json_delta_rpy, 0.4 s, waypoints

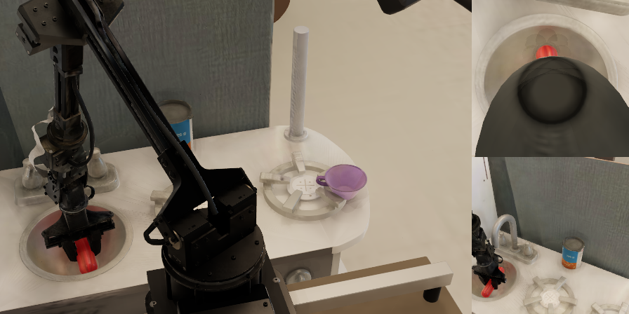R 271 140 -10, 7 0 -100, 18 -98 1, 24. Camera -502 96 769, 75 -18 -63, -23 -97 0

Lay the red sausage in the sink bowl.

{"arm": {"position": {"x": 1.5, "y": 2.0, "z": -8.1}, "rotation": {"roll": 0.0, "pitch": -0.4, "yaw": 0.2}, "grip": 0.82}}
